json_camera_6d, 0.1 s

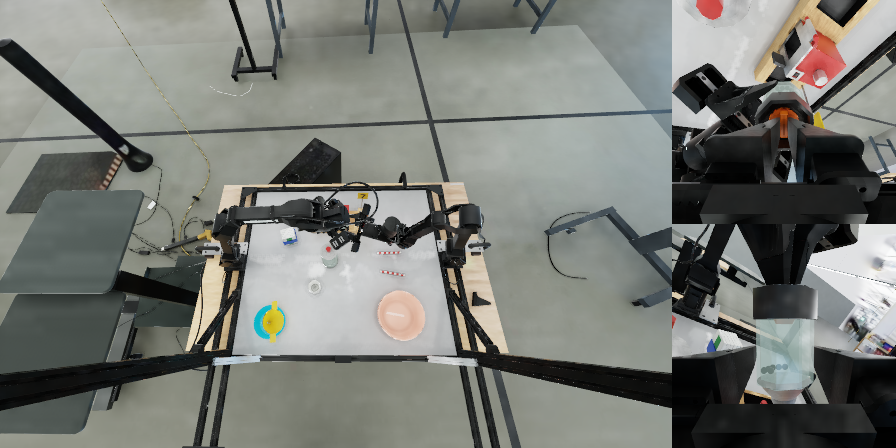R 23 -6 921, -96 -27 10, 26 -96 -14, 48. L 0 -4 873, 37 -1 93, -54 -82 21, 6. Camera 1026, -3 -42 -91
{"right": {"position": [0.023, -0.006, 0.921], "rotation": [-0.131, 0.109, -0.985, 0.259, -0.956, -0.140], "gripper": 0.048}, "left": {"position": [0.000, -0.004, 0.873], "rotation": [-0.755, 0.577, 0.310, -0.538, -0.816, 0.211], "gripper": 0.006}}

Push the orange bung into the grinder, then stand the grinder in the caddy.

{"right": {"position": [0.022, -0.006, 0.918], "rotation": [-0.113, 0.114, -0.987, 0.258, -0.956, -0.140], "gripper": 0.006}, "left": {"position": [-0.001, -0.004, 0.872], "rotation": [-0.751, 0.583, 0.310, -0.545, -0.812, 0.208], "gripper": 0.000}}
